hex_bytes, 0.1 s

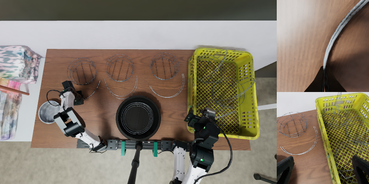R 315 762 60, 25 57 78, 95 0 -30, 90. L -450 1088 181, -7 100 -1, -17 0 99, 2. Camera 1102, -1 98 22, 100 1 0

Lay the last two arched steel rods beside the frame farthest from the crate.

80080080080080080000B800800800800800800D59
